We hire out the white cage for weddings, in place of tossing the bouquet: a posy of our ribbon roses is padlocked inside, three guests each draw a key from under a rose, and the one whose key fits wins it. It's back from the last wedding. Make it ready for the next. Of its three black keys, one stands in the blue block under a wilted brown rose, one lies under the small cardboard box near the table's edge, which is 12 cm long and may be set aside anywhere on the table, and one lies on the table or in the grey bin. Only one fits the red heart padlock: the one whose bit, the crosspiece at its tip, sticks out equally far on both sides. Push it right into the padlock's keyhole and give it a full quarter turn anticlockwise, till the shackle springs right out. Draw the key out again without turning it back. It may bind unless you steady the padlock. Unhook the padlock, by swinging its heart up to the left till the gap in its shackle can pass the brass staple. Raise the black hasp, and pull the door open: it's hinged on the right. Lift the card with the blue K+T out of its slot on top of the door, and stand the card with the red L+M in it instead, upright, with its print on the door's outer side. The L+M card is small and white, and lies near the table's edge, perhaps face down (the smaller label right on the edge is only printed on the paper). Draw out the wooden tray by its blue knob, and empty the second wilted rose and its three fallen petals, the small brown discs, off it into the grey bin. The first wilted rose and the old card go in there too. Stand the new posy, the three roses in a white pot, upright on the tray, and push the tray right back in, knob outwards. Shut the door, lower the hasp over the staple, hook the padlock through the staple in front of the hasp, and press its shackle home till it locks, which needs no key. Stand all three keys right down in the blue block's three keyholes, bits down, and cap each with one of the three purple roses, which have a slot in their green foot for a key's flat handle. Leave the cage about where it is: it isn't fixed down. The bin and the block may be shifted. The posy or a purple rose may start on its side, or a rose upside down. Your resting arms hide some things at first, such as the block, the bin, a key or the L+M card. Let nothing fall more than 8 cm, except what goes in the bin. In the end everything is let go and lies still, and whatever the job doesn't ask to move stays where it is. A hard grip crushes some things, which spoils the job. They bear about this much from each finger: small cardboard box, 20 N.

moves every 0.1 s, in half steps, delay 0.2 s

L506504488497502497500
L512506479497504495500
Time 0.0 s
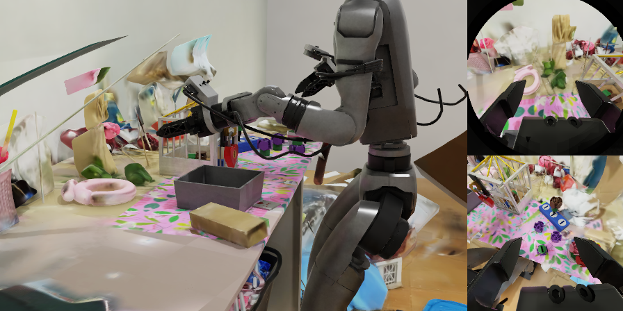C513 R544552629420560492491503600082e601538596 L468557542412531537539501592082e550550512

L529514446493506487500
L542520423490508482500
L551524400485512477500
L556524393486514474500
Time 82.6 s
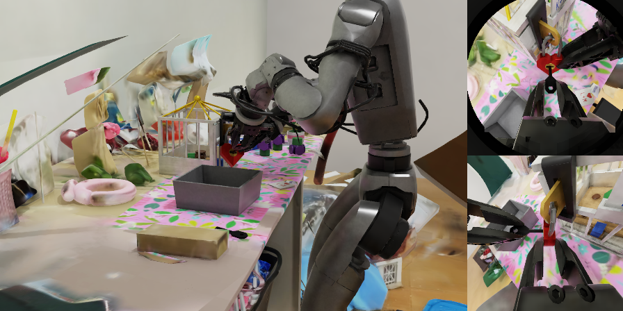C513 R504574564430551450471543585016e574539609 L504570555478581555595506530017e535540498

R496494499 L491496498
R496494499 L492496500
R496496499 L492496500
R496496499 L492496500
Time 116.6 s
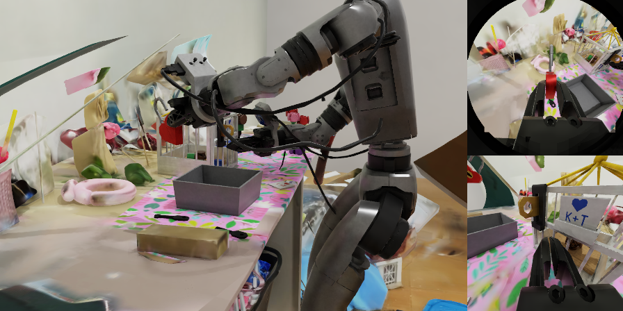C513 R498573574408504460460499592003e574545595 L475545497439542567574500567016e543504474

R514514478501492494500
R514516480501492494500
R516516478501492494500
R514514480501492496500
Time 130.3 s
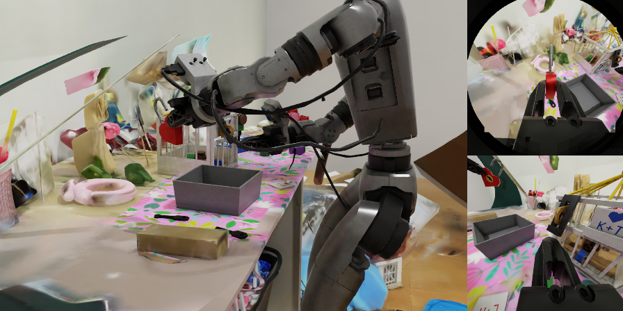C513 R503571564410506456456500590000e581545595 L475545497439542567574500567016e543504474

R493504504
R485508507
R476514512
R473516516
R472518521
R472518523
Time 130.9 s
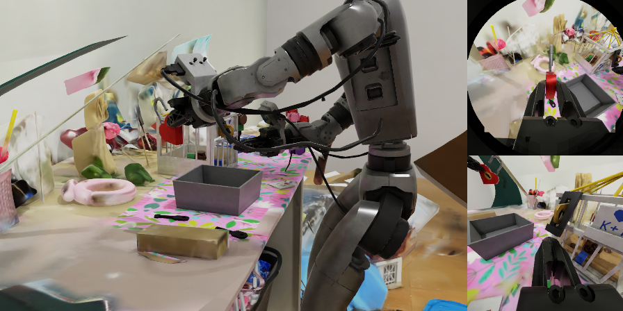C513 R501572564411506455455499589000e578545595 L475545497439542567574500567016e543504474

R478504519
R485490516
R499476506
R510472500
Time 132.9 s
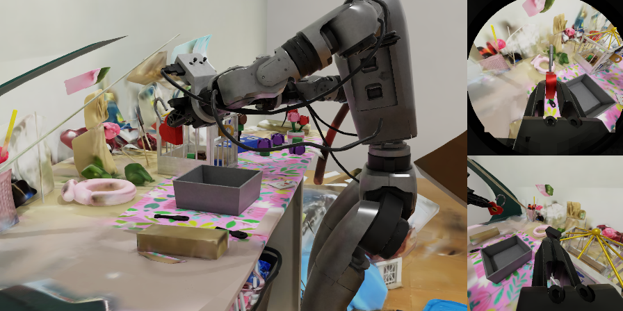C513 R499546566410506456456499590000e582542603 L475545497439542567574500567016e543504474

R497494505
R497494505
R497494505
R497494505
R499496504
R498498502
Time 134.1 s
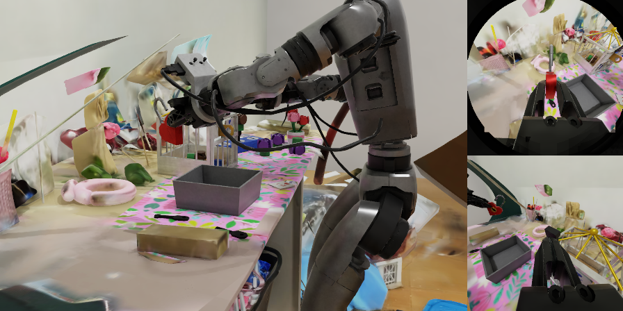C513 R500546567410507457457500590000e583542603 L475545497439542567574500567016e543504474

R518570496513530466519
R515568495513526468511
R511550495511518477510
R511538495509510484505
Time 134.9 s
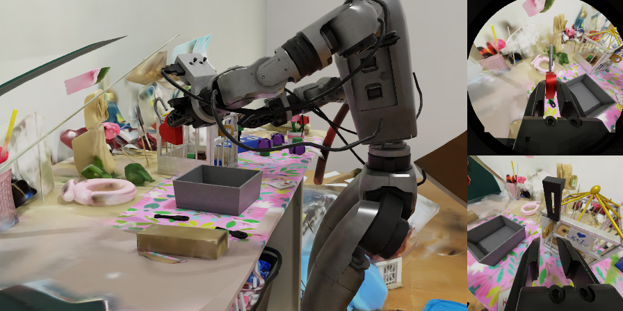C513 R504560568408531478477501597025e587543598 L475545497439542567574500567016e543504474

R503504495
R503502495
R503502495
R503502495
R503502495
R503502495
R503502495
R502502498
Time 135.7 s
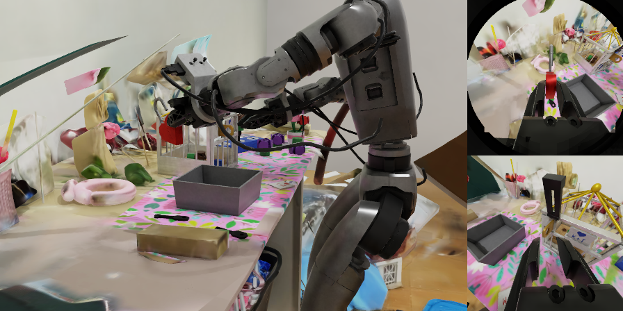C513 R505560568408532478477500597025e587543598 L475545497439542567574500567016e543504474

hold
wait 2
R495504497
R489506496
R482508494
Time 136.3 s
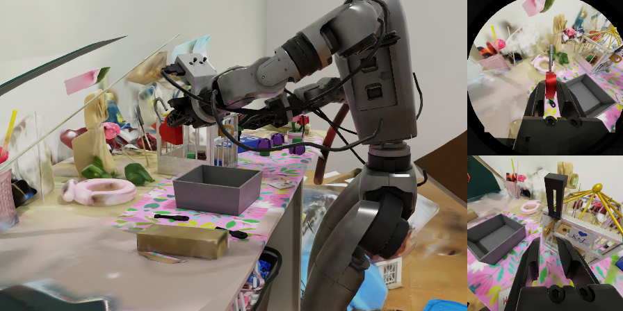C513 R505560568408532478477500597025e587543598 L475545497439542567574500567016e543504474

R478508493
R476508493500500502495
R476510495500500502495
R479510497
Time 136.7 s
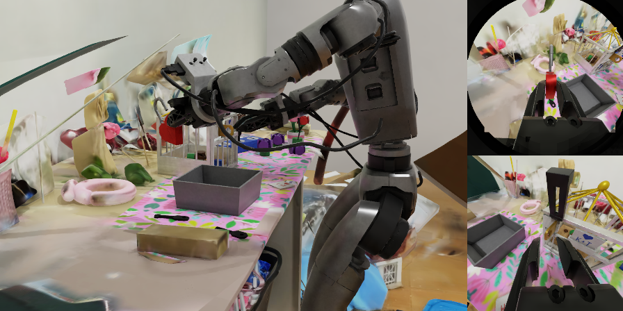C513 R502562566408532478477500597025e584544596 L475545497439542567574500567016e543504474

R481506496
R487502499500500500493
R494500501500500500493
R498498500500500500489
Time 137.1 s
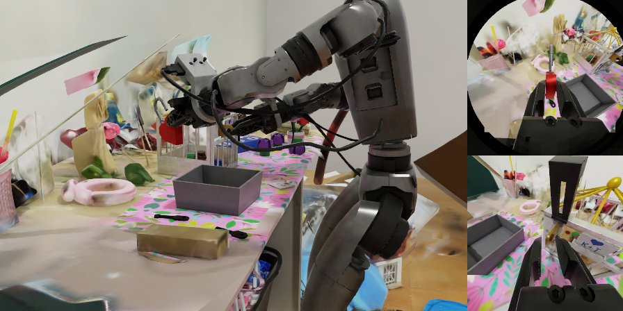C513 R498563565408532478477500597020e581545595 L475545497439542567574500567016e543504474

R498498500500500500490
R498498498500500500491
R498498498500500500495
R498498498500500500495
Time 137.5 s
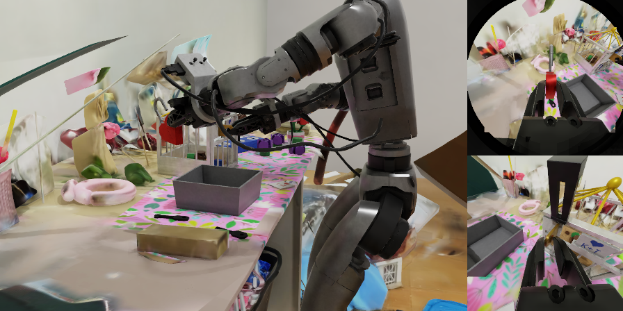C513 R498563566408532478477500597014e581545595 L475545497439542567574500567016e543504474

R498498498500500500495
hold
hold
hold
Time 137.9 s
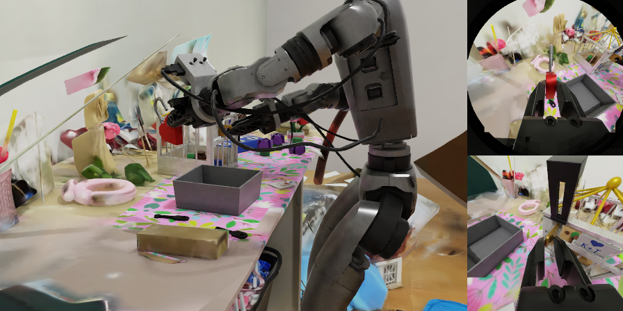C513 R498563566408532479478500597014e581545595 L475545497439542567574500567016e543504474

R510498498500494502490
R518498498500488502490
R530498497500482502490
R536498498498480500490
R552498505498474500490
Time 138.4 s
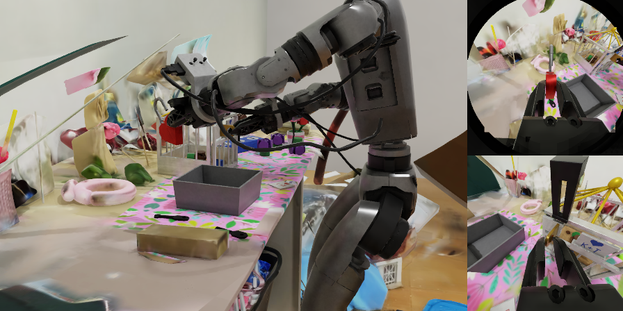C513 R500563565408532475473499596013e582544597 L475545497439542567574500567016e543504474

R564498510498466498490
R568498520498462498493
R566498528498464498494
R562496537498466500495
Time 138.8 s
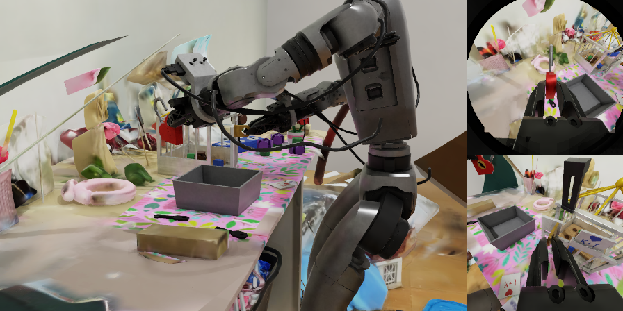C513 R509563566415532458455499589007e588540604 L475545497439542567574500567016e543504474

R559496544498466500495
R553496554498466500494
R548496559498468500494
R540498567498468500495
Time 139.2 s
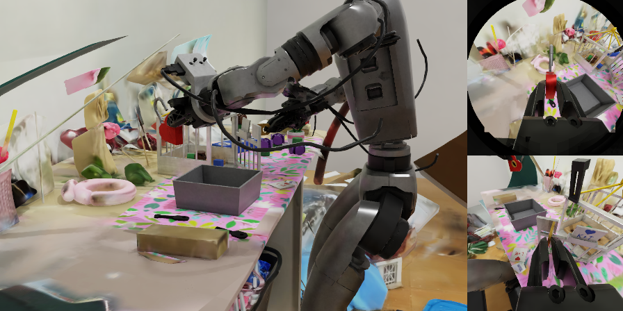C513 R521563571427532440436499577006e593531614 L475545497439542567574500567016e543504474

R535496572498468500495
R525498576498472500514
R520496578498476500496
R508496564500484500494
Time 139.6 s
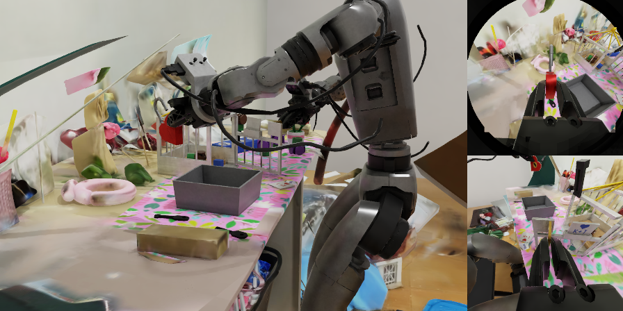C513 R528563580443532424420500560006e593525620 L475545497439542567574500567016e543504474

R502494553500492502495
R494494538502502502520
R492494528503506503520
R492494520503506503515
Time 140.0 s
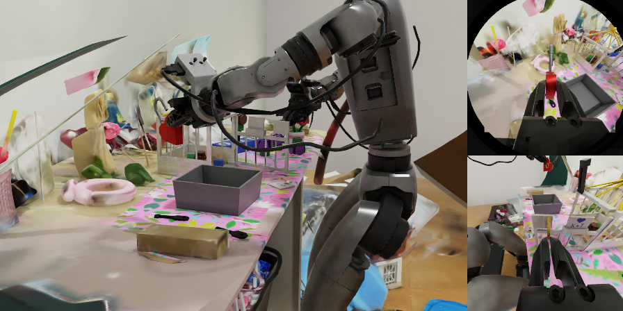C513 R531564587454531417413502549006e590524622 L475545497439542567574500567016e543504474

R494496518
R494496518
R493496516
R493494516
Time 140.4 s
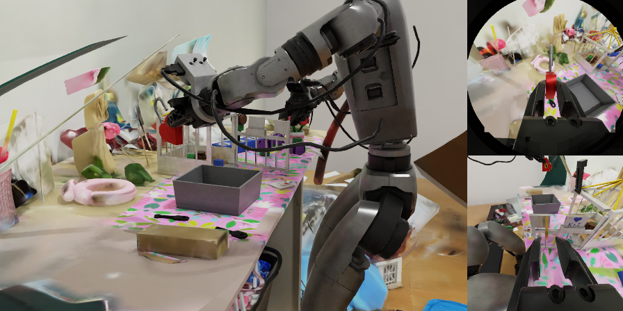C513 R531563589453531417413501550023e590524622 L475545497439542567574500567016e543504474

R493494516
R493494516
R493496516
R493496516
R495496513
R494496512
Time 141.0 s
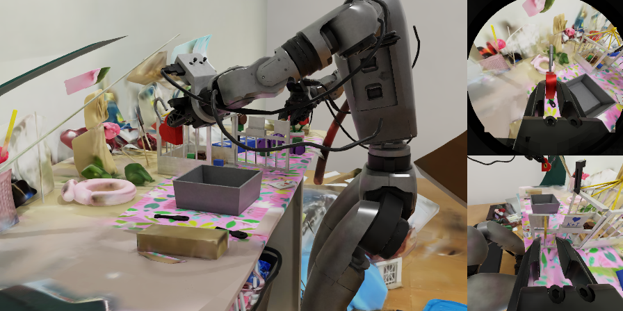C513 R531563589453531418413500550023e590524622 L475545497439542567574500567016e543504474

R494496510
R496496509
R496496509
R496496509
R496498511
R496498511
R496498509
R498498509
R497498507
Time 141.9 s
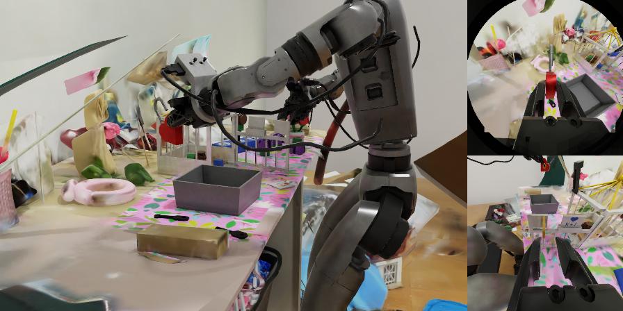C513 R530563590452531418414500551023e590524622 L475545497439542567574500567016e543504474

R497498507
R497498507
R497498507
R497498507
R497498507
R497498507
R499500506
R499500504
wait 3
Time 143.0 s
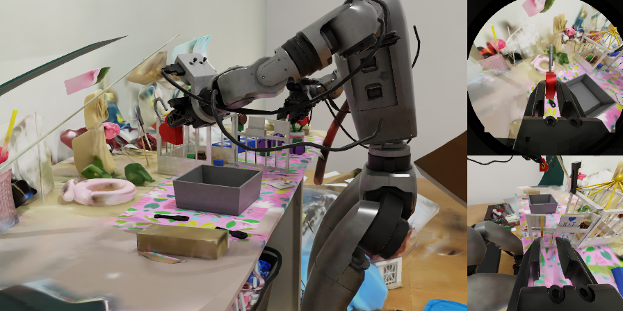C513 R530563590451531418414500551023e590524622 L475545497439542567574500567016e543504474

R507496513
R513494522
R526490504500516500494
R537488481498532500494
R543482445498548502487
R544484420501556506489
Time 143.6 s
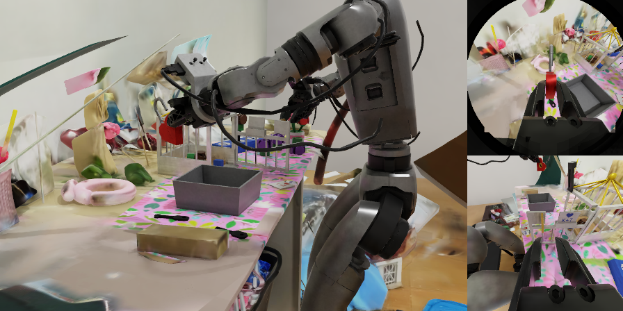C513 R534562592446532422418502557019e594521621 L475545497439542567574500567016e543504474

R514488409502548510491
R493496407502534508495
R472508410501518506500
R470518410498510502500
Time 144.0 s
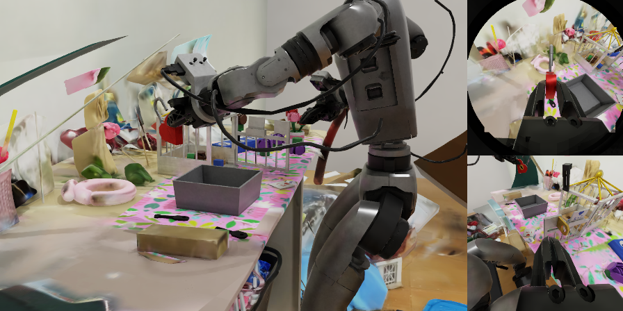C513 R539561581423531443441501581001e608518614 L475545497439542567574500567016e543504474

R462520431498508500500
R461518447498508498500
R470514484500508498500
R477508509500506498500
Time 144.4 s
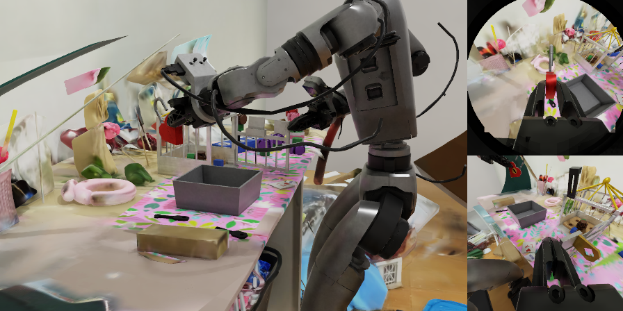C513 R531563570417527451449499586000e607528606 L475545497439542567574500567016e543504474

R496504528500508498500
R506500534500514498500
R515496531498522502500
R517494529498528502500
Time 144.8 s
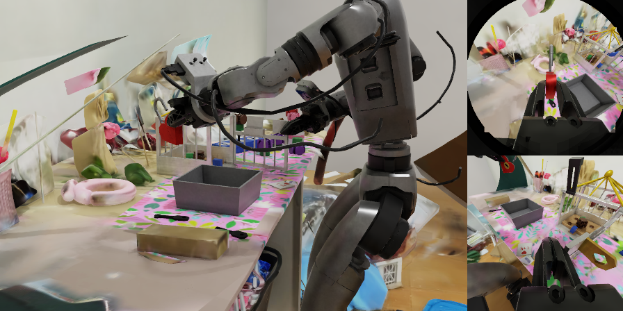C513 R528565572416529455452499588000e605530605 L475545497439542567574500567016e543504474

R516492527497530503500
R516494525498530502500
R514492526499530504500
R514494526499530504500
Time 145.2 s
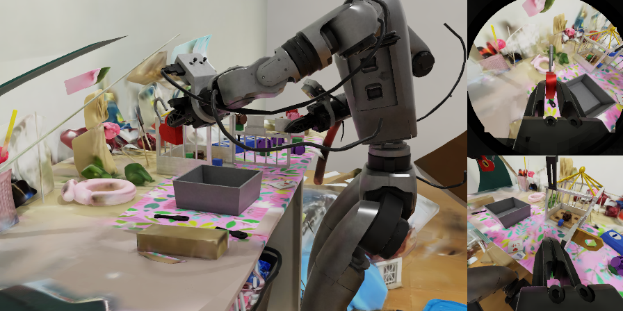C513 R531565579409530470469500595000e609527603 L475545497439542567574500567016e543504474

R514494526500520502500
R512496524500510502500
R512496526
R510498528
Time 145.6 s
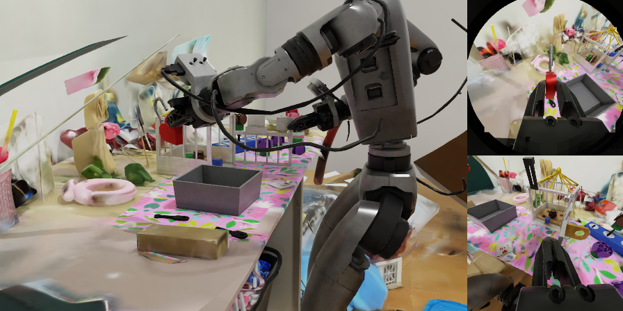C513 R533565585405529485484498599000e612526600 L475545497439542567574500567016e543504474

R511498530
R507500531
R506500525
R506500519
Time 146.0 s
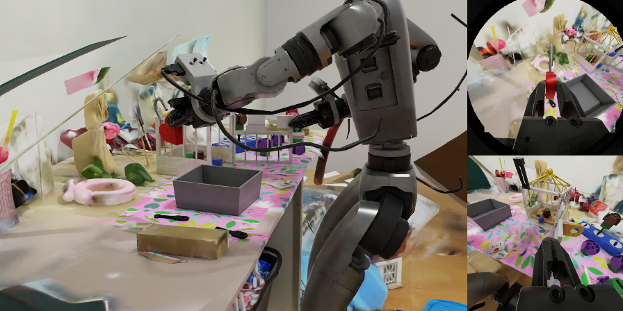C513 R534564592405528486485498599000e613524603 L475545497439542567574500567016e543504474

R506500507
R504500499
R503500493
R504500491
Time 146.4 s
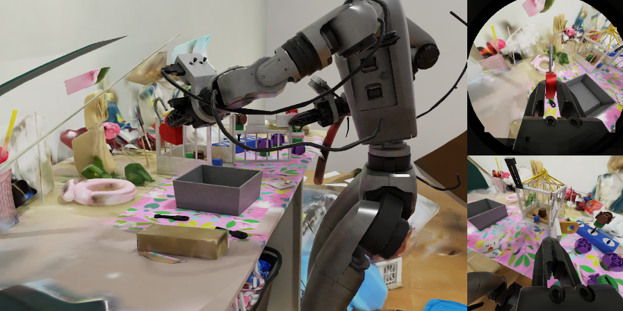C513 R534564596405528487486498599000e612523605 L475545497439542567574500567016e543504474

R504500491
R504500491
R504500491
R504500491
R504500491
R502500491
R502500491
R501500494
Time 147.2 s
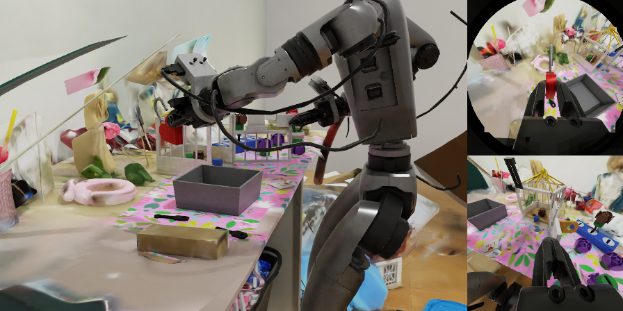C513 R535564596405528487486498599000e612522604 L475545497439542567574500567016e543504474

R501500496
hold
R501500496
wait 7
R500498490
R500494480498498500500
R492464502495486503506
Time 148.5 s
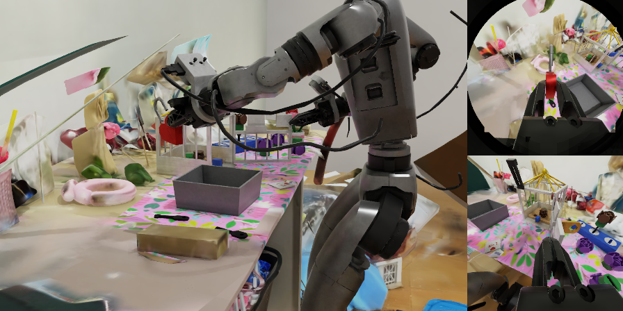C513 R535564595405528486485499599000e612522605 L475545497439542567574500567016e543504474

R484436528494476508506
R469408554487476507508
R458392559483480506507
R437396539477498489510
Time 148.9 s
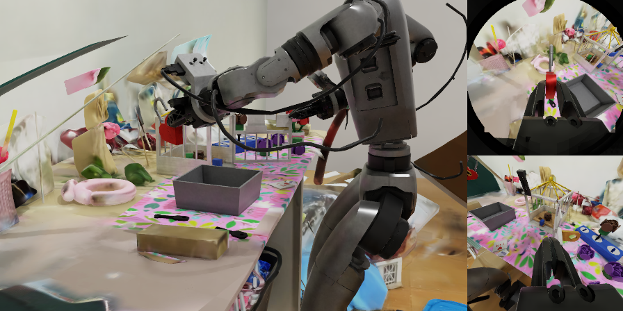C513 R534558596407527475474501597002e611517610 L475545497439542567574500567016e543504474

R420406520473516473508
R414446484475534463510
R420484463482544455507
R432536444490550455509
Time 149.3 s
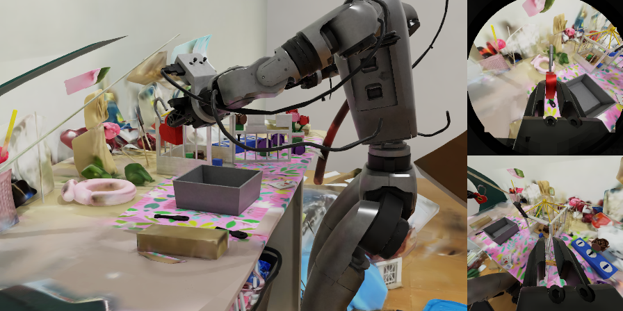C513 R524542601410532471474514596014e602506622 L475545497439542567574500567016e543504474

R453584435496552448506
R464620432506548456508
R471630443518542463505
R467628464531538483506
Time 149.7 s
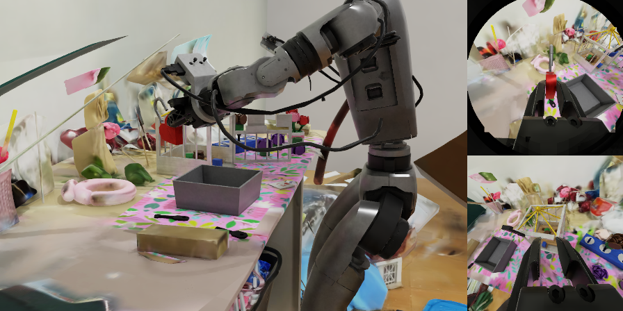C513 R509541593410544492504526597023e584520626 L475545497439542567574500567016e543504474

R459616474534534498500
R462604486536524514505
R465592491536516525500
R470572496532508526500
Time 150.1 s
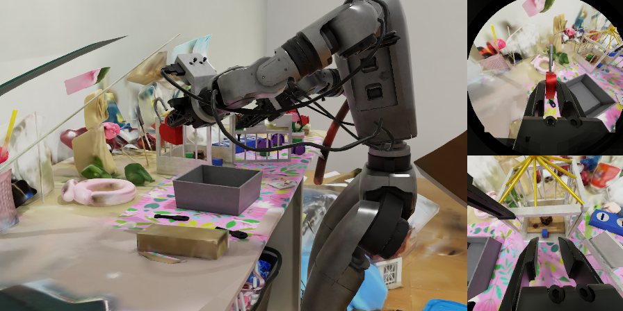C513 R503567581420557519531513594031e571541606 L475545497439542567574500567016e543504474

R474556494526504525500
R479536499518502518500
R483520498514500515500
R485504499508498510500
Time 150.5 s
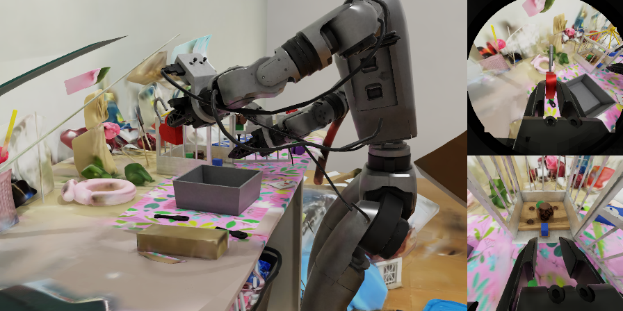C513 R500581580416544532537502593034e570545594 L475545497439542567574500567016e543504474

R487494497504498507500
R489490496
R488488494
R488488494
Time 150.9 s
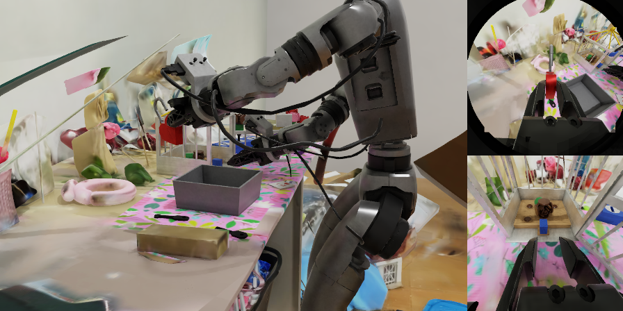C513 R500584580415540535538499593034e569545591 L475545497439542567574500567016e543504474

R488488494
R488488494
R488488494
R488488494
R488490494
R492492494
R495496497
R498496498
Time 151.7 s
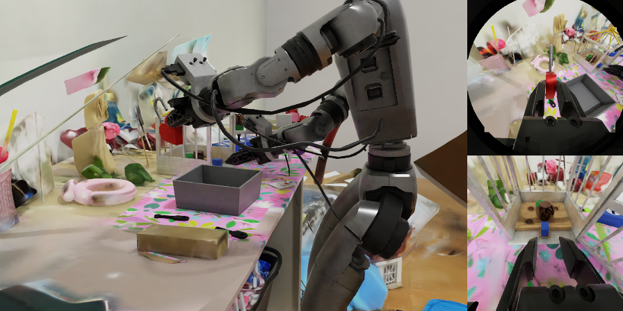C513 R499583580414538535537500593034e568545591 L475545497439542567574500567016e543504474

R498498498
R498496498
R498498498
R498498498
R498498498
R498498498
R498498498
hold
R498498498
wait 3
R486504503
R475510506
R468516511
R469522517
R475522518499502496496
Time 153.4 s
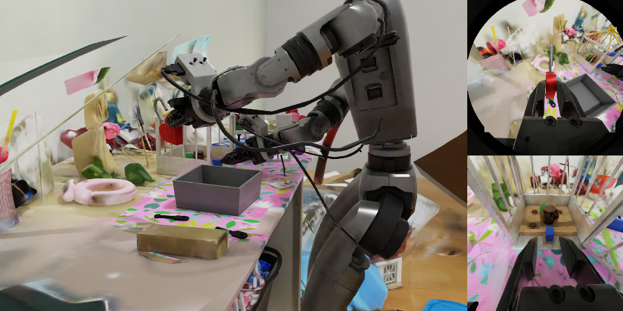C513 R495583579413536533535500594034e566545589 L475545497439542567574500567016e543504474

R487516515e483496496 Le500500500
R491514514
R495508507498504498469
R499508506500504498469
